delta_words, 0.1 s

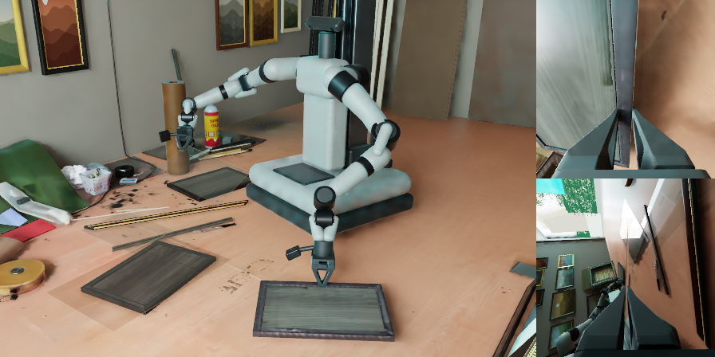R -345 622 2047, -2 34 -94, 1 94 34, 3. L 160 830 1367, -2 98 -18, 7 18 98, 20. Camera 883, 0 34 94, 100 0 0

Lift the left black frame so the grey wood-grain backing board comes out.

R right 0 tipaway 0 close 3 L right 1 up 9 near 7 tipnear 1 close 20
